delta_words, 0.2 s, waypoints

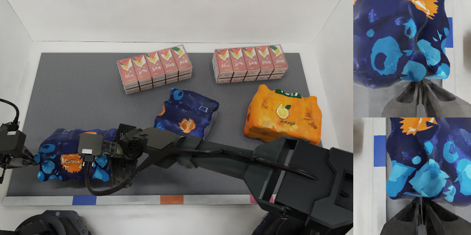R -157 703 191, -50 86 1, 1 0 100, 0. L -370 703 192, 51 86 -3, -1 -3 -100, 0. Camera 852, 1 91 42, 100 -1 0

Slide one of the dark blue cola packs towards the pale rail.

R left 16 up 6 near 20 ccw 3 tipleft 1 L right 12 up 2 near 13 tipnear 1 tipright 2
